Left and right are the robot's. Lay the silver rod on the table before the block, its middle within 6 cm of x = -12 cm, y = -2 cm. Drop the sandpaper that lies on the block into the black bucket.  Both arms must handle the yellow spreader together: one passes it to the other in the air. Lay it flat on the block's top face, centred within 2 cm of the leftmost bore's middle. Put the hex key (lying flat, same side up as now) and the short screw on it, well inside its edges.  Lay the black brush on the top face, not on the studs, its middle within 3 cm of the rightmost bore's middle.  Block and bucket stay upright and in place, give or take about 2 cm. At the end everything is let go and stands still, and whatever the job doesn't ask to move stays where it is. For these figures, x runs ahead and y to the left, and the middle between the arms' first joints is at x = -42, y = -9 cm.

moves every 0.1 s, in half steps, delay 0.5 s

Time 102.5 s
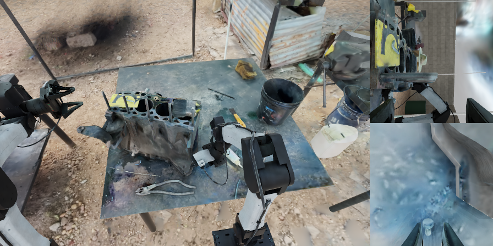C550 R522697352469595496449487585016 L405619378592501539501400501065

R498500500500500500493
hold
hold
hold
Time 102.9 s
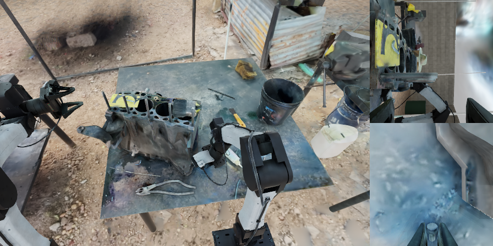C550 R522698351469595494449489585013 L405619378592501539501400501065

R500480502502500502500
R502460502504502501500
R504452501
R505442507504502501500
R502448516508502503500
R501460524510502503500
R501468520510502503500
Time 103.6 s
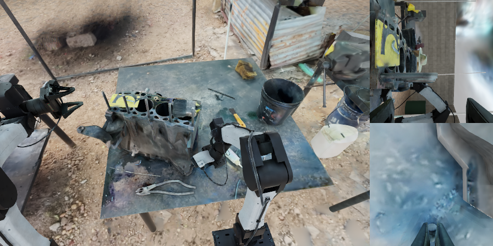C550 R522698350469595493449490585009 L405619378592501539501400501065

R501470520510502503500
R501470520510502503500
R503470520510502503500
R502474516508500503500
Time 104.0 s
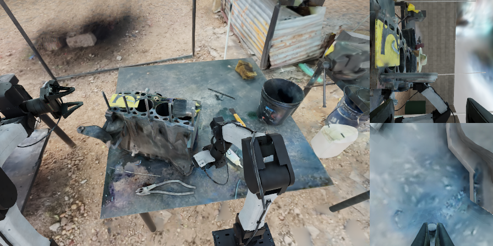C550 R522695348470595490449493586009 L405619378592501539501400501065

R501484510
R501494504
hold
hold
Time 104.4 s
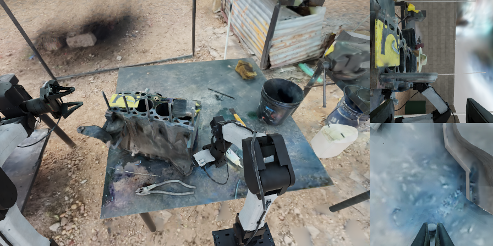C550 R522694349469595491449491586009 L405619378592501539501400501065

hold
hold
hold
hold
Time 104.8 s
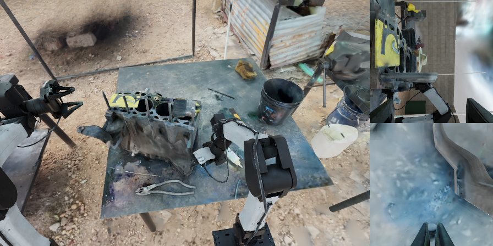C550 R522691350469595494449489586009 L405619378592501539501400501065

R501460504508500503500
R501420506515502506500
R496380515522504517500
R492364517525504525500
R488364518522506531500
R484366516520508534500
R479362529519514536500
R477358537515518536500
